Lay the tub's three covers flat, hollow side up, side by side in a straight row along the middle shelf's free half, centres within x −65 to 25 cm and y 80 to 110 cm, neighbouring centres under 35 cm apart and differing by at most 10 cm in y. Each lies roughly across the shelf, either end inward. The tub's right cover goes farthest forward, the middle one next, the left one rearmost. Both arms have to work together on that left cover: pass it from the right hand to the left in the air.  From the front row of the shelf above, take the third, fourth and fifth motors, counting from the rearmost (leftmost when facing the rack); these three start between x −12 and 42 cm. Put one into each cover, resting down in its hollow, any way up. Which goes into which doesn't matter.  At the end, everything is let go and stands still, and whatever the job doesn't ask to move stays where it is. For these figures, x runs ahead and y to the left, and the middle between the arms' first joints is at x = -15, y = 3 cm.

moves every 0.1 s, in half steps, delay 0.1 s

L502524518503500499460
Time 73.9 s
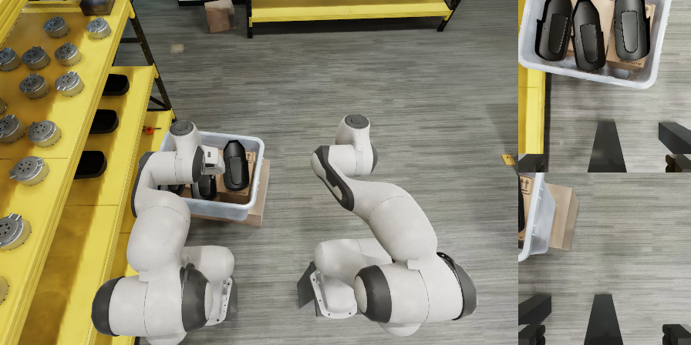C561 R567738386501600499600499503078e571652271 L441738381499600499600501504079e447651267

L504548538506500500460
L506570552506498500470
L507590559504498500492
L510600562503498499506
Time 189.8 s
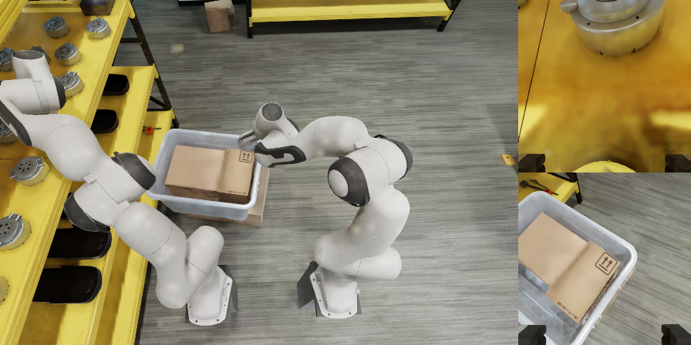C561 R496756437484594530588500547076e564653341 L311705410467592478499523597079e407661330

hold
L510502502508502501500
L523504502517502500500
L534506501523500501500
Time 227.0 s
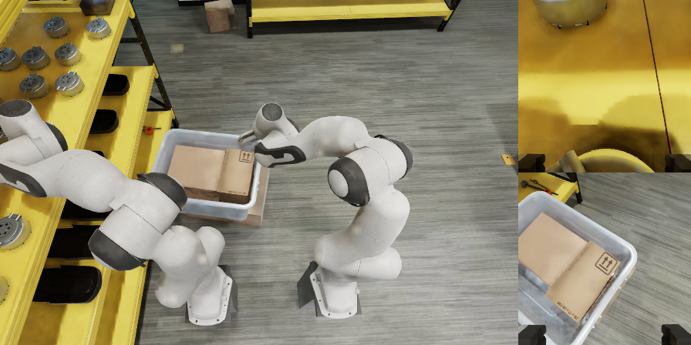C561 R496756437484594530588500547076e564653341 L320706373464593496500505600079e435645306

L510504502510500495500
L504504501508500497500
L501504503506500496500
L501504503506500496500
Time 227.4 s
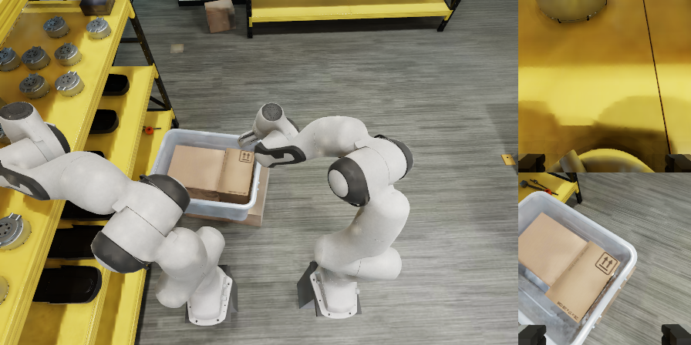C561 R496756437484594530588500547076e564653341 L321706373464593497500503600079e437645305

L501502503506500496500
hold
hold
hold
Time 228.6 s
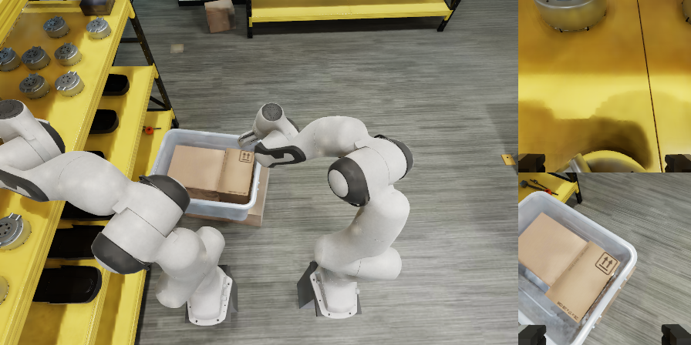C561 R496756437484594530588500547076e564653341 L321699373465594501501500600079e438645304

L571458521475514514500
L587482525469516518500
L586502521469514518500
L588512515470512521500
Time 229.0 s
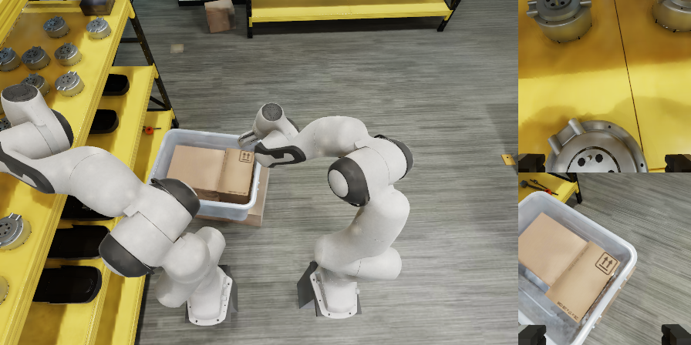C561 R496756437484594530588500547076e564653341 L332694377459591494511511599079e444644302

L590514512470510522500
L581510506472508523500
L583508507468512526500
L583506507465514529500
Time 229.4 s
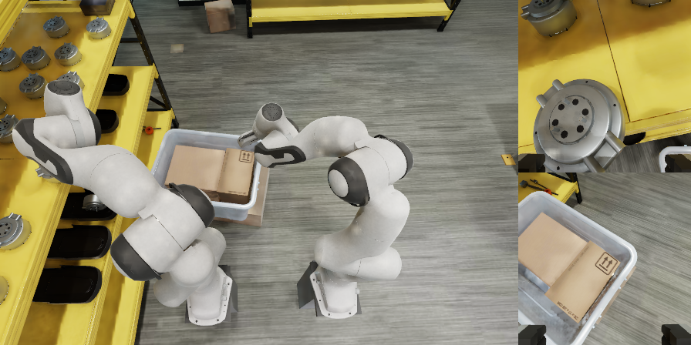C561 R496756437484594530588500547076e564653341 L344697380451586486519526595079e451644300

L576506504464516531500
L568506503463518533500
L549504496463518533500
L533502492463518535500
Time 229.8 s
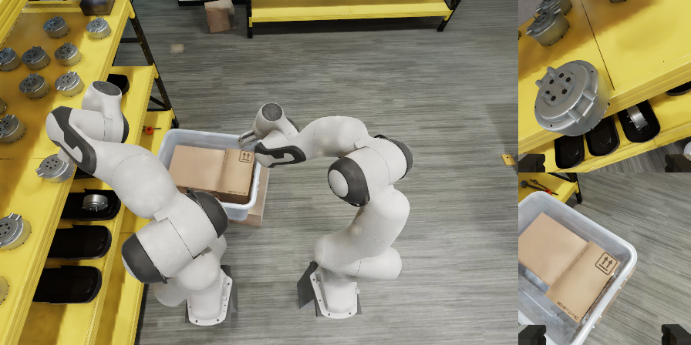C561 R496756437484594530588500547076e564653341 L355700382438575478526546585079e456645297

L514500486463520535500
L500498483463520535500
L492496482463520533500
L487494484463522533500
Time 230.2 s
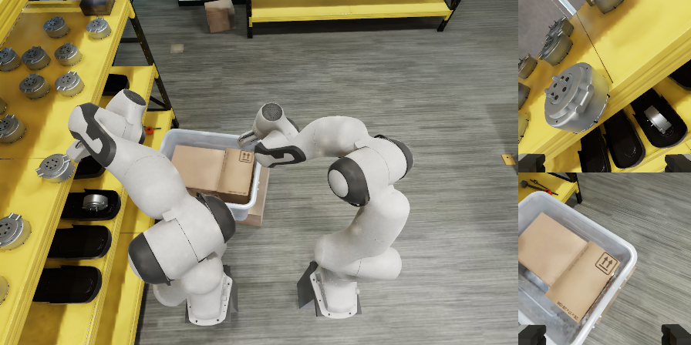C561 R496756437484594530588500547076e564653341 L357702380426561472527565571079e459645297

L486492486463524533500
L486490486463526533500
L484490485462528532500
L484488485461528534500
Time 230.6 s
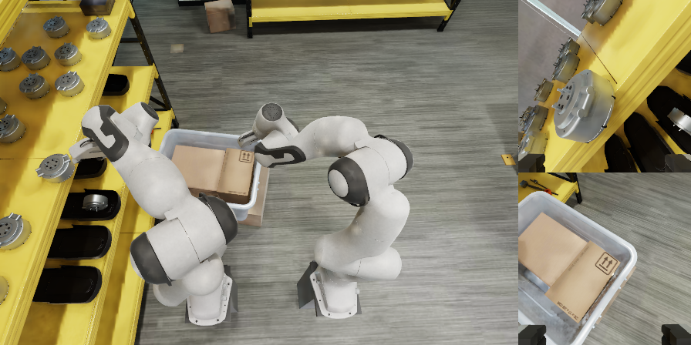C561 R496756437484594530588500547076e564653341 L355704378415545472525581554079e460646296

L484488485461528534500
L486488486463528533500
L485486488463528533500
L485486488463528533500e518504492
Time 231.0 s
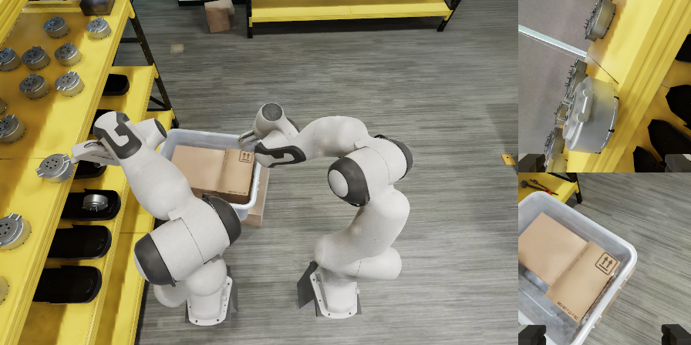C561 R496756437484594530588500547076e564653341 L352705376407528478520592533079e462646296

L487484489464526531500e516504493
L488486491467526530500
L490482494475520525500
L488482493478520524500
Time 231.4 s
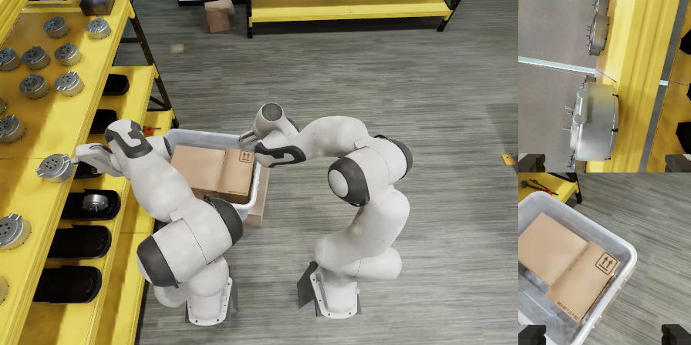C561 R496756437484594530588500547076e564653341 L351707374402513486511599512079e463646295

L485480494477522525500
L487480495480520522500
L491480496489514517500
L494478500497508512500
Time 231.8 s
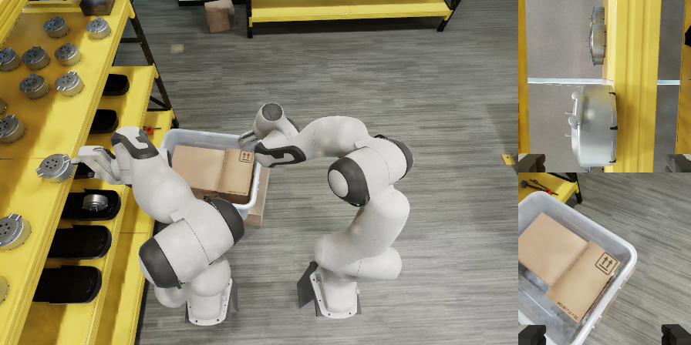C561 R496756437484594530588500547076e564653341 L350707372400504492504600499079e464647295

L496474505503506510500
L495472507505506510500
L494472509505506510500
L494474509503506510500
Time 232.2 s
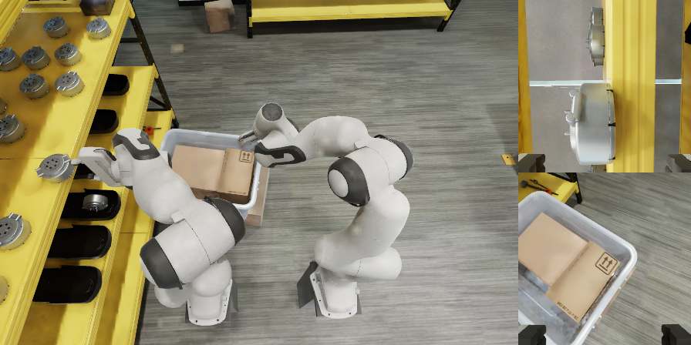C561 R496756437484594530588500547076e564653341 L350707372400503494503600498079e465647295

L495478507504504506500
L496486505505502504500
L498490506
L498496506
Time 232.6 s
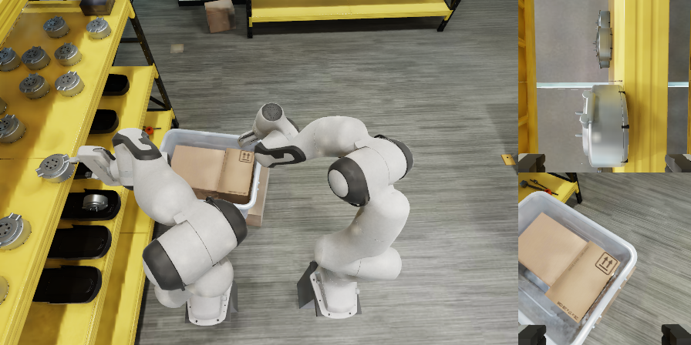C561 R496756437484594530588500547076e564653341 L349704372400500495500600500079e466647295

L497500507
L498500506
L498502506
L499502504
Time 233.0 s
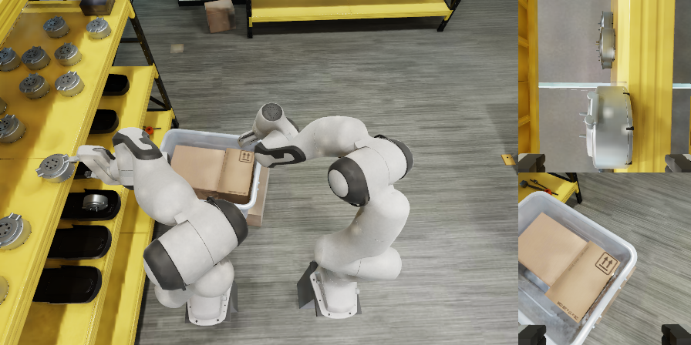C561 R496756437484594530588500547076e564653341 L349704373400499495499600500079e466647295

L497504503
L497504501
L497504501
L497504501
L497504503
L497504503
L497504503
L497504503
L497504503
L497504503
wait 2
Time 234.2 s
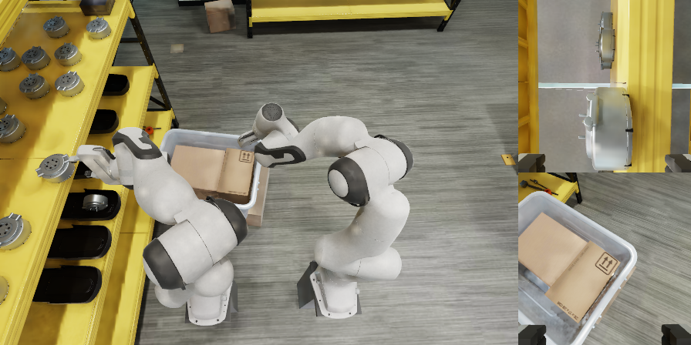C561 R496756437484594530588500547076e564653341 L349704373400500495500600500079e465647295

hold
L484498498
L469498496
L458498497
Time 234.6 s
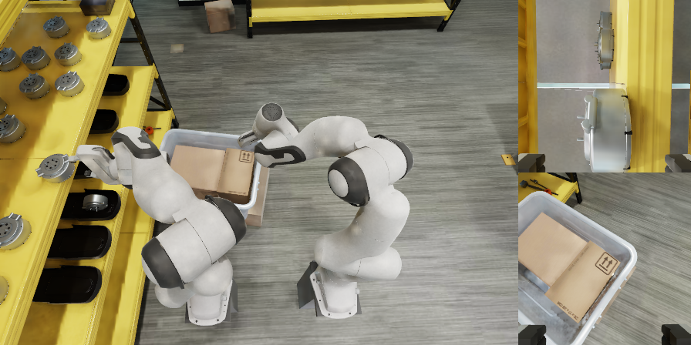C561 R496756437484594530588500547076e564653341 L348704373400500495500600500079e464647296

L458502497
L462504498
L470502501
L474500501
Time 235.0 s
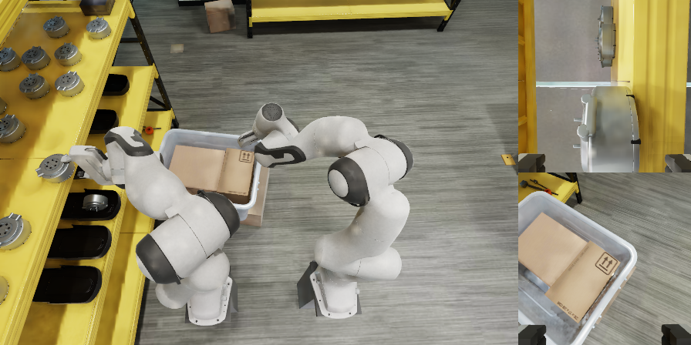C561 R496756437484594530588500547076e564653341 L342704372400500494500600500079e461646298

L478498500
L478498500
L479498498
L483500500
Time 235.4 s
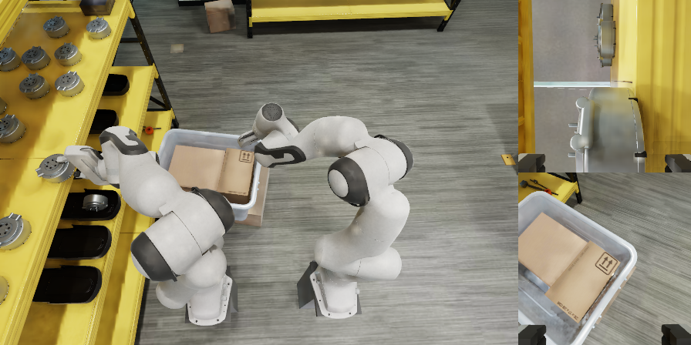C561 R496756437484594530588500547076e564653341 L339704372400500494500600500079e459645300

L489500500
L494500500
hold
hold
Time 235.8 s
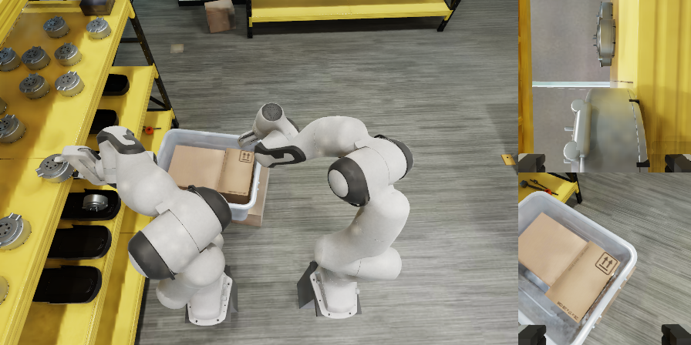C561 R496756437484594530588500547076e564653341 L338704372400500494500600500079e458645300

hold
hold
hold
L504498501
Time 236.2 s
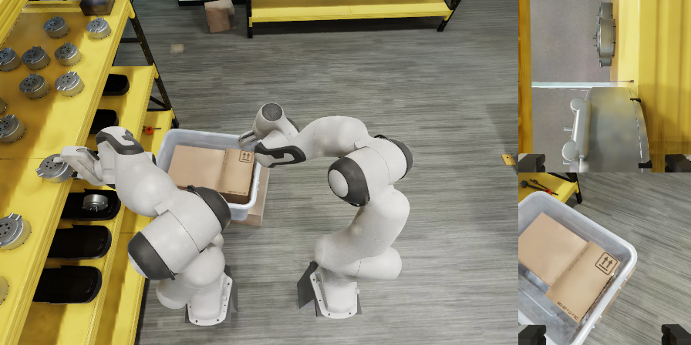C561 R496756437484594530588500547076e564653341 L337704372400500495500600500079e457645300

L504498501
L504498501
L504498501
L504498501
L504498500
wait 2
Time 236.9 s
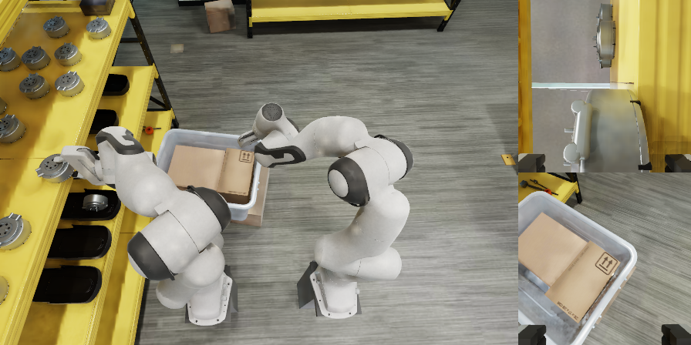C561 R496756437484594530588500547076e564653341 L338704373400500495500600500079e457645300

hold
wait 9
L503498499500500500460
L503498499500500500460
L501498498500500500460
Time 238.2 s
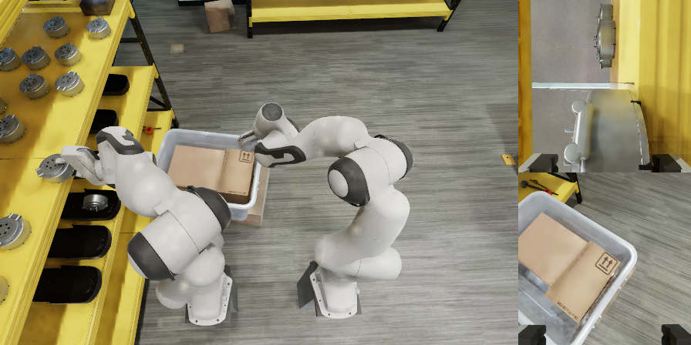C561 R496756437484594530588500547076e564653341 L338704373400500495500600500044e457645300

L501500498500500500460
L501500498500500500460
L501500498500500500460
hold
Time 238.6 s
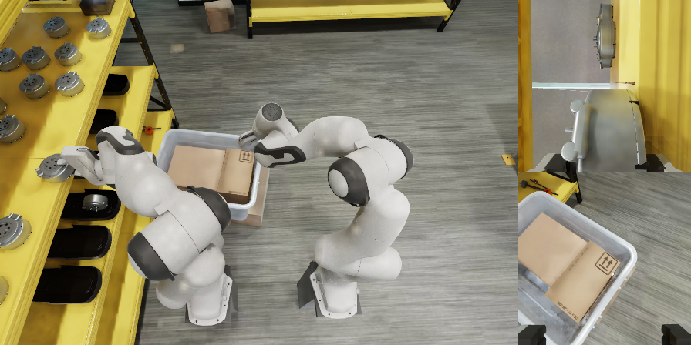C561 R496756437484594530588500547076e564653341 L338704373400500495500600500044e458645299

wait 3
L523490502
L543482506
L571484517504498500490
L589486526
L602488531504496500490
L579490524
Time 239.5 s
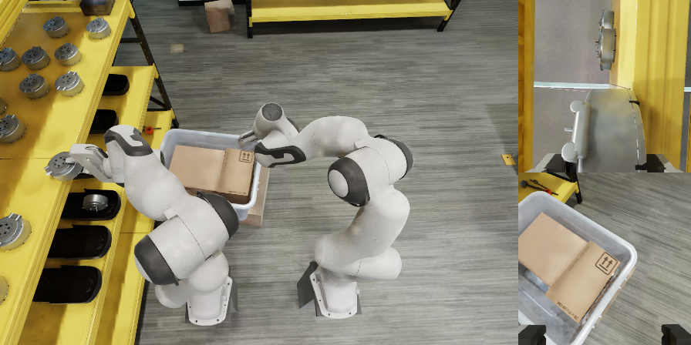C561 R496756437484594530588500547076e564653341 L348704376400502495501600504044e462646296

L577492524504496501490
L577496524504494501490
L586496527506494500490
L568488524503496503490
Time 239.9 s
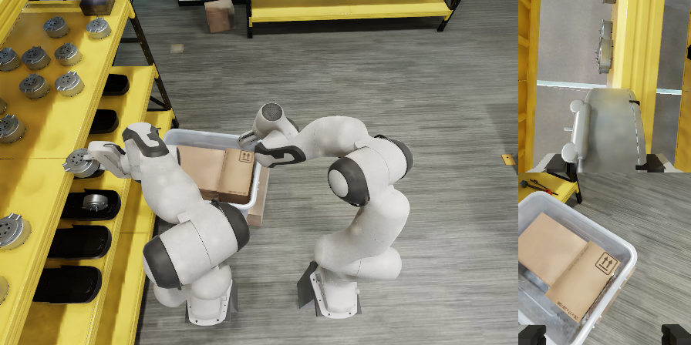C561 R496756437484594530588500547076e564653341 L360706379400503494503600507044e466647294

L564502517512492503490
L562518505523488501490
L553524502526488499490
L533540493532488500490
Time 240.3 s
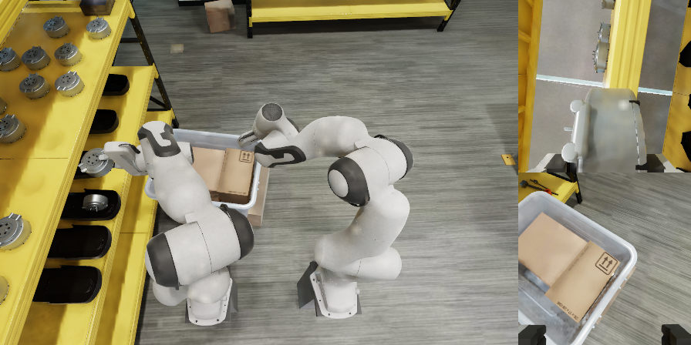C561 R496756437484594530588500547076e564653341 L369710380401505491504599516044e468648293

L509554482537486498490
L496546483531486497490
L488558482532484495490
L481566484536482495490
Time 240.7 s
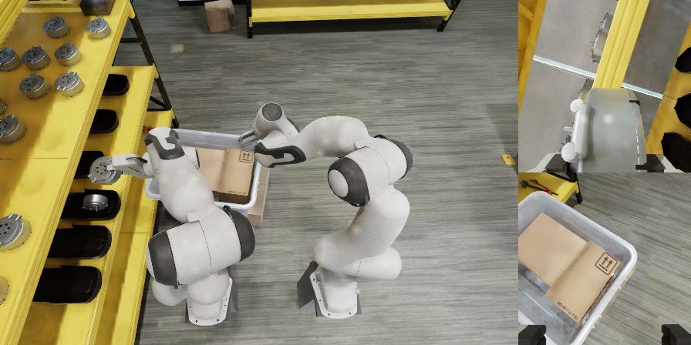C561 R496756437484594530588500547076e564653341 L371718375401509488504594533044e468648294

L478558491530484495490
L473566487533482493490
L469572486535482492490
L472560489531484493490
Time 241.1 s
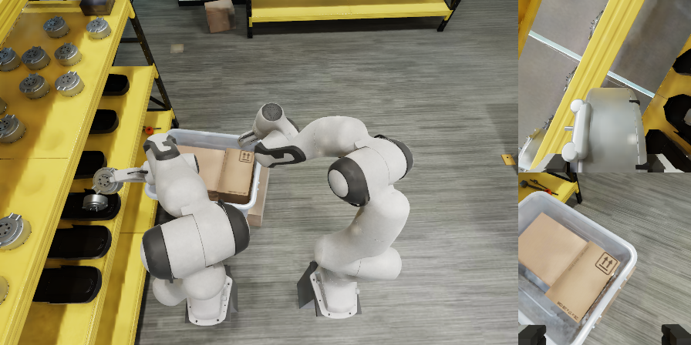C561 R496756437484594530588500547076e564653341 L370728371402514484504587549044e464647297

L470568488533484492490
L470572488538484491490
L471560493533488493490
L468566488533488493490
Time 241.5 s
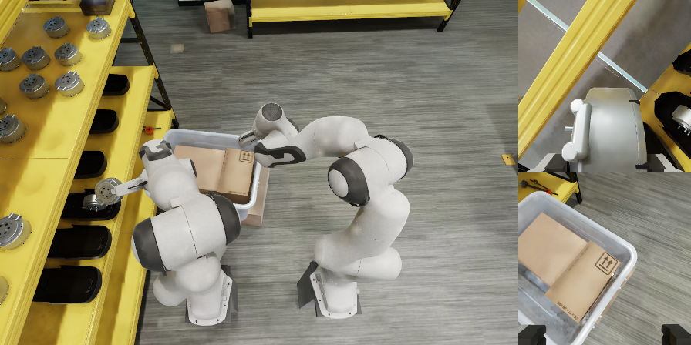C561 R496756437484594530588500547076e564653341 L368738366404521479503576564044e459646301

L464572484537488493490
L468560489530490495490
L464564484533488493490
L461568480539486494490
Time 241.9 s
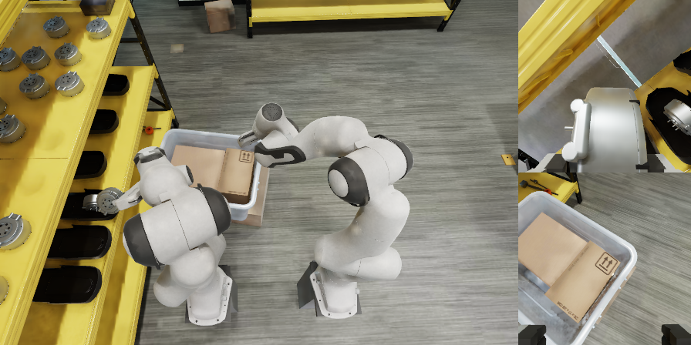C561 R496756437484594530588500547076e564653341 L365748361406528478501564577044e454645304

L464554488532490495490
L461560480534488496490
L456564474538486496490
L464550484530490495490
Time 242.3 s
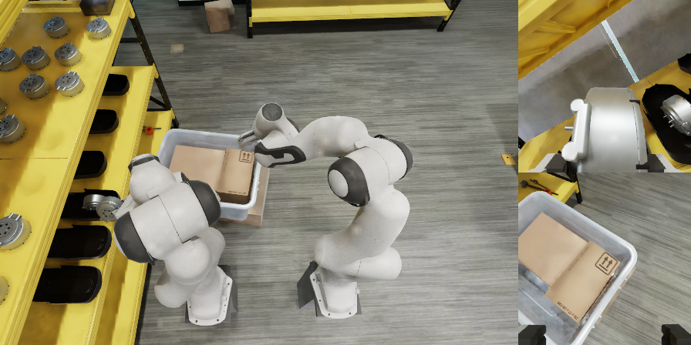C561 R496756437484594530588500547076e564653341 L362756356408534479497548587044e449645307

L458554475533488493490
L455556472539486494490
L449560461545484494490
L445566453548482493490
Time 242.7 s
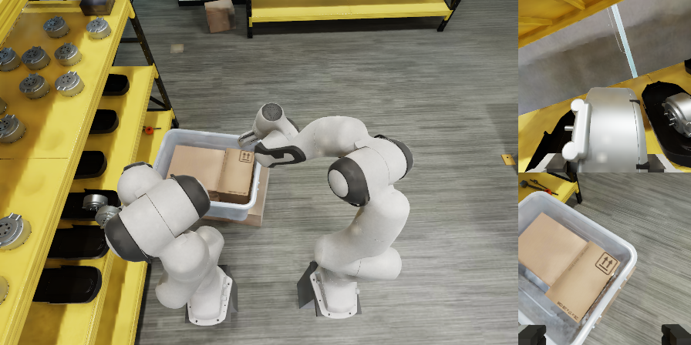C561 R496756437484594530588500547076e564653341 L358764350411540481493531595044e443645309

L437568452546482492490
L430568455545484494490
L434556470535486494490
L419550487526490495490
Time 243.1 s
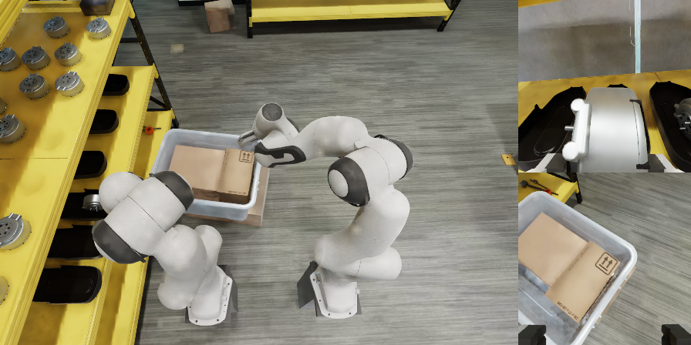C561 R496756437484594530588500547076e564653341 L353773341413547484486509599044e435646310

L402544502517494496490
L385544508514496497490
L402540509510496497490
L399548510507496498490
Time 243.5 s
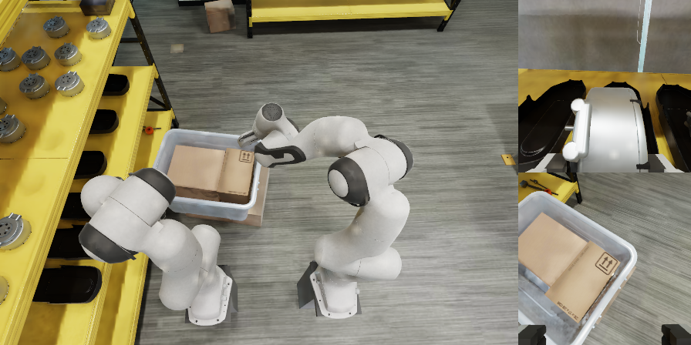C561 R496756437484594530588500547076e564653341 L343776339414549485484502599044e425648311

L399554512
L395556515
L399564512503498497490
L410570510e399556533
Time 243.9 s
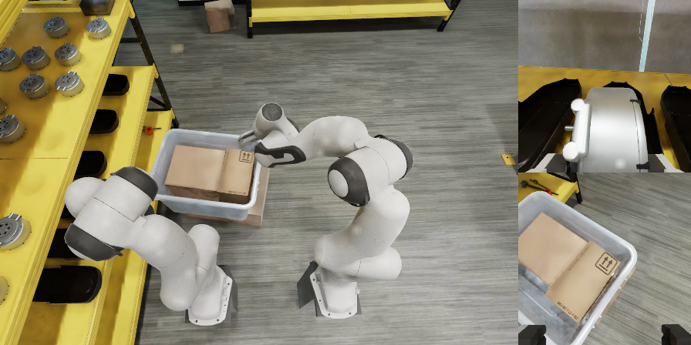C561 R496756437484594530588500547076e564653341 L332782339414549485484501599044e414652314

L423570510e408554533
L440558511
L450552517503500497490
L458544520
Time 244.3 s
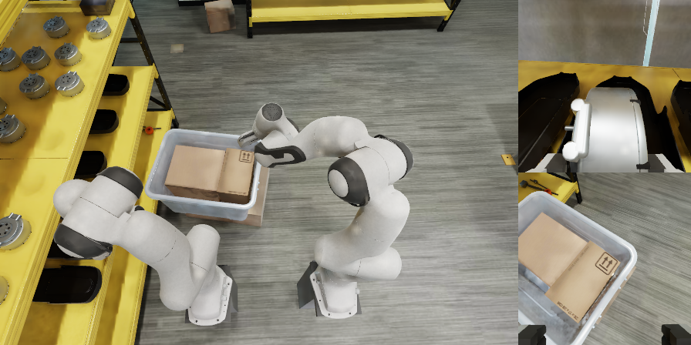C561 R496756437484594530588500547076e564653341 L326789338416551484482502598044e405657317

L460538519
L461534517
L464532514
L464532514
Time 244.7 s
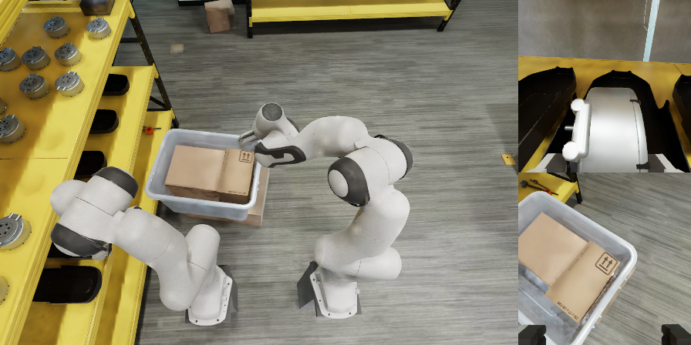C561 R496756437484594530588500547076e564653341 L324793339416552484482502598044e402659318

L465532512
L465532512
L467528513
L470522512
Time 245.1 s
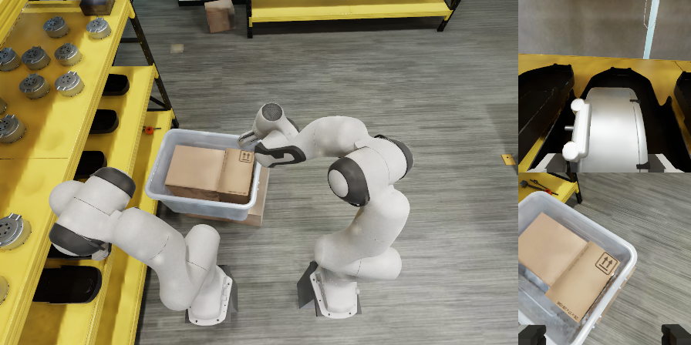C561 R496756437484594530588500547076e564653341 L323795339416553484483502598044e400661318

L472518511
L474516511
L475514509
L477514510
